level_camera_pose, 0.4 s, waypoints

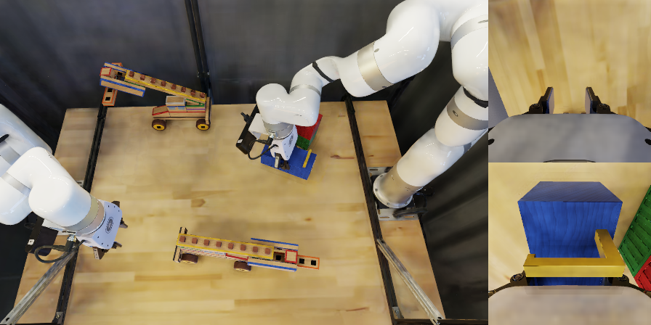R 125 902 457, 24 97 -8, 39 -2 92, 64. L -339 800 188, 0 100 0, 14 0 99, 42. Camera 988, -2 90 44, 100 2 0
R531725364524597492539498592064 L415700297500600500514500599042

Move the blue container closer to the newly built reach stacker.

R518732368522597486554500584052 L415700297500600500514500599043
